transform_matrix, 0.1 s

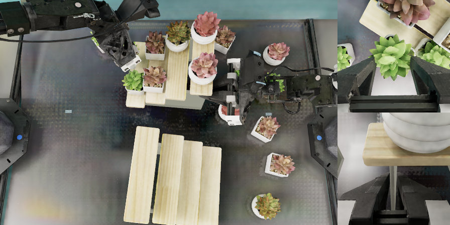R 97 -77 125, 7 92 -38, 100 -7 1, 7. L 200 115 142, 15 -23 -96, -86 -52 -1, 42. Camera -166 21 811, 29 -2 -96, 1 -100 2
right matrix: 0.022 0.998 0.067 0.097 0.384 -0.070 0.921 -0.077 0.923 0.006 -0.385 0.125; gripper: 0.007
left matrix: 0.496 -0.855 0.149 0.200 -0.825 -0.518 -0.227 0.115 0.272 -0.010 -0.962 0.142; gripper: 0.042

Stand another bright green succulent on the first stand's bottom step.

right gripper: 0.000
left matrix: 0.505 -0.849 0.153 0.202 -0.815 -0.528 -0.240 0.104 0.284 -0.003 -0.959 0.129; gripper: 0.000
